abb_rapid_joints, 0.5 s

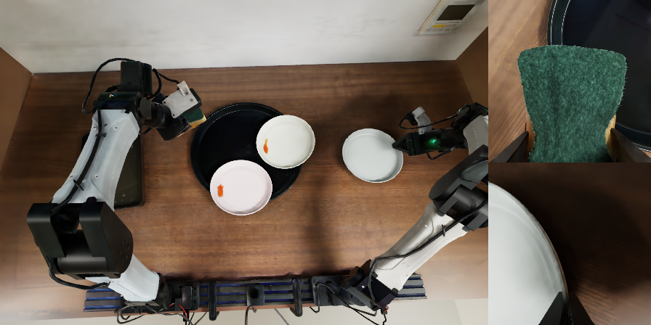R joints -39 138 110 -65 -30 -52, 408 -469 31, 29 40 -87, 29 -90 -32, 4. L joints -2 106 90 -50 19 53, 442 186 165, 38 -33 -86, -81 -56 -15, 50. Camera 70 27 794, 36 -1 -93, -3 -100 0
T_ROB_R: MoveAbsJ [-39.3,137.6,110.3,-64.8,-29.5,-52.1], vmax, fine, tool0;
T_ROB_R: g_MoveTo 3.5;
T_ROB_L: MoveAbsJ [-1.9,105.7,90.4,-49.6,18.7,53.0], vmax, fine, tool0;
T_ROB_L: g_MoveTo 49.6;

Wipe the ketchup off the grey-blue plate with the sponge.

T_ROB_R: MoveAbsJ [-39.4,138.7,109.4,-64.0,-31.4,-52.6], vmax, fine, tool0;
T_ROB_R: g_MoveTo 0.0;
T_ROB_L: g_MoveTo 39.8;
